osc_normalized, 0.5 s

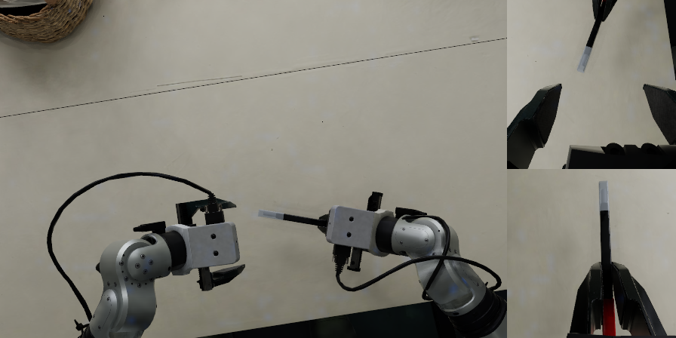R 301 -73 60, 18 67 -72, 96 -29 -3, 9. L 302 63 113, 1 -70 -72, -100 -3 1, 81. Camera 355 29 853, 5 -1 -100, -12 -99 0

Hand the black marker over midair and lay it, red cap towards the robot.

[0.016, -0.306, -0.023, -0.008, 0.000, -0.571, 1.00, 0.002, 0.040, 0.018, 0.000, 0.000, 0.000, -0.99]
